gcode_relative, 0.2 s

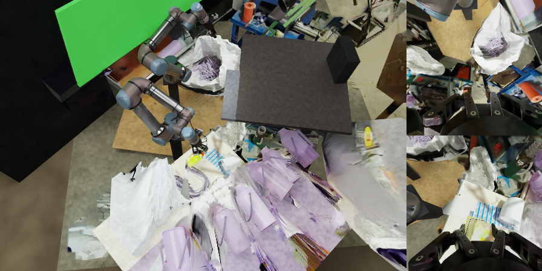R 204 -512 452, 31 4 -95, 78 -58 23, 70. L 370 332 724, 48 1 -88, 1 100 2, 40. Camera 122 -1442 2481, 4 45 -89, 100 -8 1

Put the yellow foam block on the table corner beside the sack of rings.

T1 G91 G1 X-3.3 Y3.9 Z-3.1 A0.0 B-0.4 C0.1 S52.6
T2 G91 G1 X0.0 Y0.0 Z0.0 A0.0 B0.0 C0.0 S39.4
